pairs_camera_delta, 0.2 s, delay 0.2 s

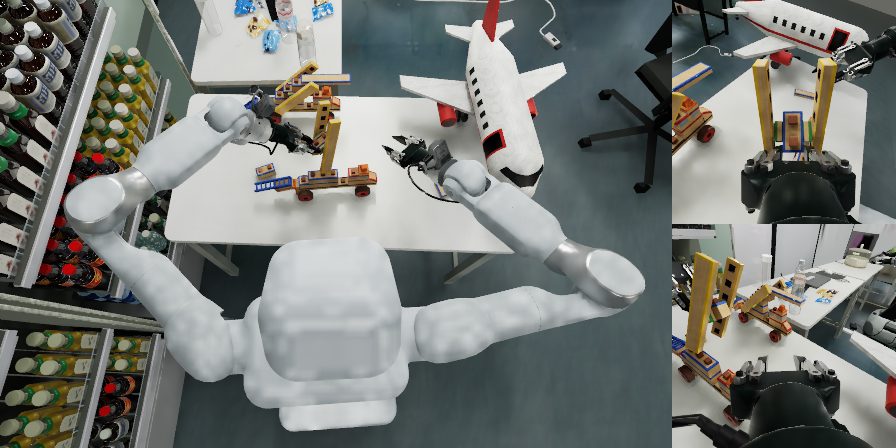R 156 -239 1127, -53 -46 72, 76 -64 15, 41. L -58 -226 1132, 70 12 70, 37 78 -51, 31. Camera 1216, -1 -32 -95

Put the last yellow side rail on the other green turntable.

R: position x=+1 y=+0 z=+0 rotation rx=+0.1 ry=+0.1 rz=+0.2 grip=+1 | L: position x=+7 y=+34 z=-5 rotation rx=+3.5 ry=-9.2 rz=+14.9 grip=-31
